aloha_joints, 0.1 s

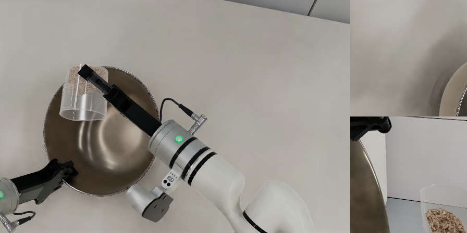R joints 44 123 45 51 -168 -18 -73, 425 185 209, 49 86 -14, -6 20 98, 51. L joints 15 -112 89 97 124 63 -217, 302 224 57, 49 -42 -76, 63 -43 64, 7. Camera 167 6 921, 31 7 -95, 21 -98 0
[0.267, -1.955, 1.548, 1.700, 2.158, 1.093, -3.796, 0.11, 0.770, 2.139, 0.786, 0.888, -2.928, -0.316, -1.282, 0.85]

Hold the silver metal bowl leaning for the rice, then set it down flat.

[0.267, -1.955, 1.548, 1.700, 2.158, 1.093, -3.796, 0.00, 0.755, 2.150, 0.824, 0.889, -3.023, -0.314, -1.650, 0.61]
